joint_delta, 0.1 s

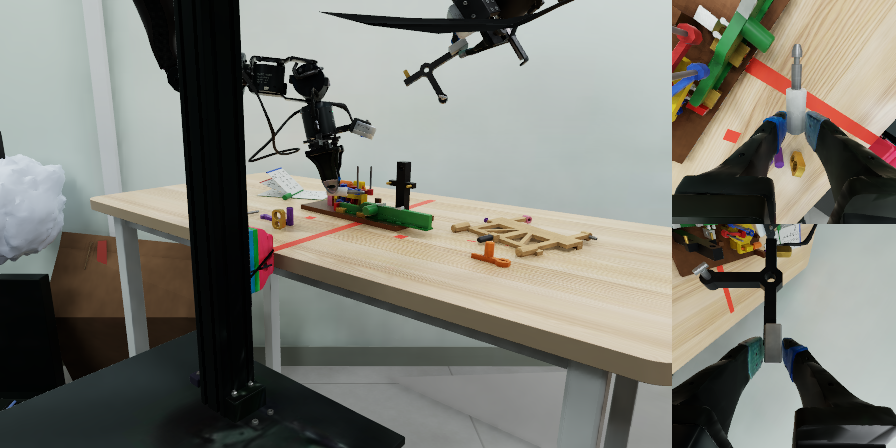R joints 62 70 -64 76 -43 -6 66, 345 -192 316, 33 80 -51, -8 56 83, 15. L joints -35 -17 60 77 -44 -10 72, 264 2 76, 2 -26 -97, -84 -53 12, 15. Camera -400 -547 230, 75 61 -25, 63 -77 0

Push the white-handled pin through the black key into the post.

R446533496452540426492485 L521490473547484563515485
